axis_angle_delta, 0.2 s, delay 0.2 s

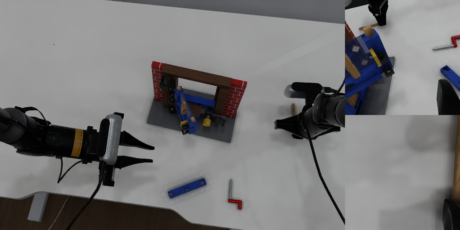R 373 -280 13, 16 2 -99, 9 -100 0, 4. L 226 66 149, 11 -91 -41, -98 -2 -22, 19. Camera 5 -17 886, 39 5 -92, 13 -99 0

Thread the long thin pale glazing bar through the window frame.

right position: -0.1 0.3 2.0; rotation: 0.01 -0.94 0.35 0.4; gripper: 0.0
left position: 0.0 0.0 0.0; rotation: -0.11 -0.06 -0.99 0.1; gripper: 2.0
